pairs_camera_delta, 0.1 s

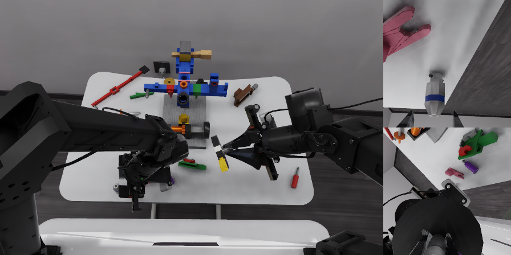R 84 50 557, -80 18 58, 38 89 24, 14. L -180 148 646, -52 47 71, 14 87 -47, 34. Camera 700, 3 -48 -88

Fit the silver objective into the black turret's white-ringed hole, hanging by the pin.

R: position x=+0 y=+0 z=+0 rotation rx=+0.1 ry=+0.0 rz=+0.0 grip=-14 | L: position x=-1 y=+0 z=+1 rotation rx=+0.1 ry=+0.0 rz=+0.1 grip=+1
